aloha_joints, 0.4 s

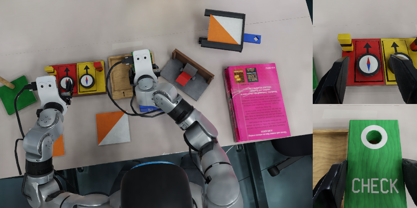R joints -64 -5 31 28 74 45 -62, 404 11 45, 70 3 -72, 4 -100 0, 60. L joints -24 52 12 -15 -71 62 27, 362 252 106, 84 1 -54, 1 -100 0, 50. Camera 81 0 921, 22 -2 -97, -10 -100 0
[-0.414, 0.906, 0.201, -0.257, -1.237, 1.090, 0.466, 0.60, -1.122, -0.086, 0.537, 0.491, 1.293, 0.789, -1.081, 0.72]

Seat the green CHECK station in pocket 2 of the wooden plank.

[-0.414, 0.906, 0.201, -0.257, -1.237, 1.090, 0.466, 0.59, -1.094, -0.085, 0.558, 0.513, 1.265, 0.755, -1.039, 0.55]
